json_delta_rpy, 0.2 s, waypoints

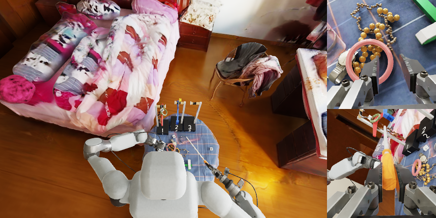R 219 -289 231, 71 70 -5, 32 -38 -86, 17. L 373 -18 50, -10 -67 -74, -91 37 -21, 27. Camera -100 -13 1442, 53 2 -84, 2 -100 -1

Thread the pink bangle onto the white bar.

{"right": {"position": {"x": 0.5, "y": -0.6, "z": 0.4}, "rotation": {"roll": -0.3, "pitch": 0.0, "yaw": 0.2}, "grip": 0.00}, "left": {"position": {"x": -0.4, "y": -6.1, "z": -11.8}, "rotation": {"roll": -0.6, "pitch": 0.4, "yaw": -0.1}, "grip": 0.28}}
